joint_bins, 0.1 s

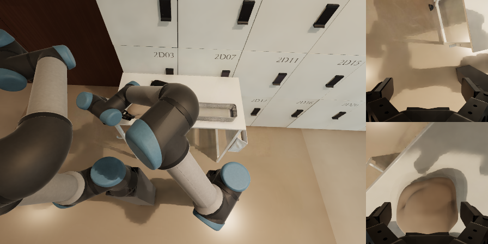R joints -126 -54 91 -120 -120 -78, 368 273 61, 35 -37 -86, 72 70 -1, 85. L joints -154 -98 111 -107 -93 40, 339 549 265, 8 -2 -100, -24 -97 0, 85. Camera -149 -33 929, 47 0 -88, 3 -100 2

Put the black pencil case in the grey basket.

128 127 127 131 128 128 255 128 128 128 128 128 128 255
